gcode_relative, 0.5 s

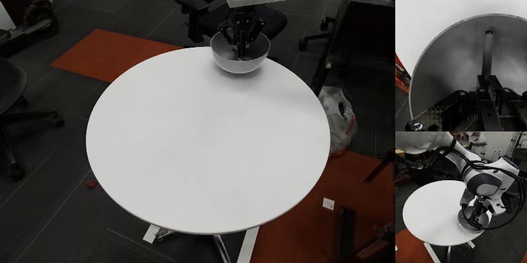R 639 -249 45, -14 20 -97, 84 53 -1, 11. Camera 484 402 492, 27 -57 -78, -92 -39 -3

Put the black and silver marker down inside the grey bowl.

G91 G1 X0.4 Y0.2 Z-0.5 A0.0 B0.0 C0.0 S0.0
